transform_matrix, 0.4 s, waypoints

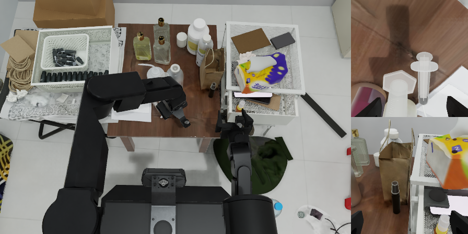R 404 -236 206, 98 8 -17, 8 -100 1, 85. L 463 -8 98, 17 11 -98, -58 82 -1, 61. Camera -17 -23 1233, 36 -1 -93, 0 -100 1
right matrix: 0.173 0.082 0.981 0.404 0.023 -0.997 0.080 -0.236 0.985 0.008 -0.174 0.206; gripper: 0.085
left matrix: -0.799 -0.576 0.172 0.463 -0.566 0.817 0.108 -0.008 -0.202 -0.011 -0.979 0.098; gripper: 0.061

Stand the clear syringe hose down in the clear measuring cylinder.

right matrix: 0.173 0.082 0.982 0.404 0.022 -0.997 0.079 -0.236 0.985 0.008 -0.174 0.206; gripper: 0.084
left matrix: -0.893 -0.406 0.196 0.468 -0.396 0.914 0.086 0.013 -0.215 -0.001 -0.977 0.065; gripper: 0.062
